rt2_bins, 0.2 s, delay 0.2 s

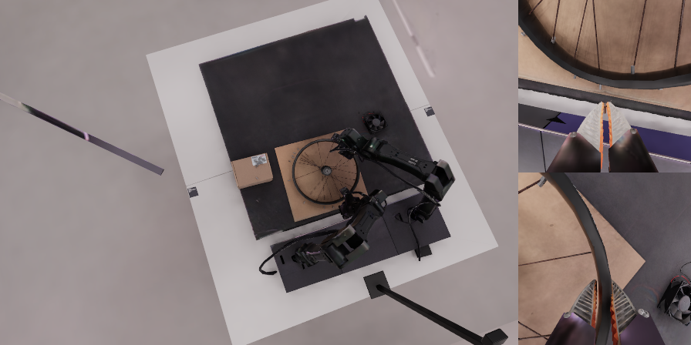R 412 -66 105, 40 1 -92, 60 -75 26, 14. L 143 38 70, 18 18 -97, 9 -98 -16, 5. Camera 196 416 1303, 18 -6 -98, -33 -94 0

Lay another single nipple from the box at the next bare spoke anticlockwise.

0 128 128 128 128 128 128 228 129 106 123 119 117 138 255
